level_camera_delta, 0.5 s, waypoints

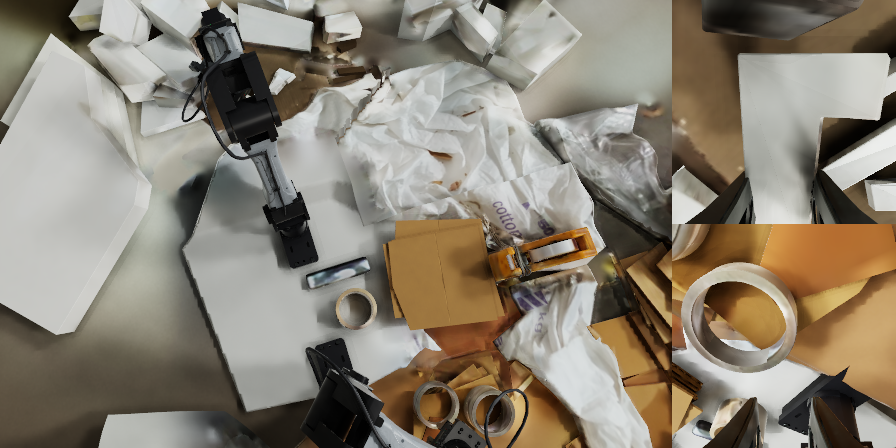R 190 933 -179, -11 98 19, -63 8 -78, 26. L -236 1057 581, -3 100 1, 44 0 90, 31. Camera 1113, 0 97 23, 100 0 0

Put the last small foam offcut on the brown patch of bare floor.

R500500500500500500501 L498534498498500499494
